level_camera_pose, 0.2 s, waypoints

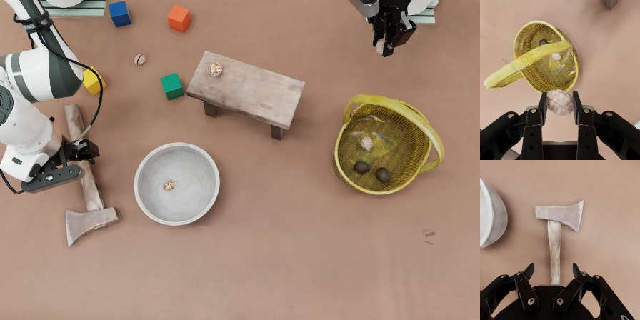R -417 945 292, 0 100 0, -95 -1 -32, 88. L 294 712 482, 13 95 -29, -32 32 89, 35. Camera 1033, -1 95 31, 100 1 0
R396736323500600500405499468088 L574678371513595471468532589035

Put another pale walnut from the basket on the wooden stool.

R396737323500600500405500468088 L551680370542587474468541586000
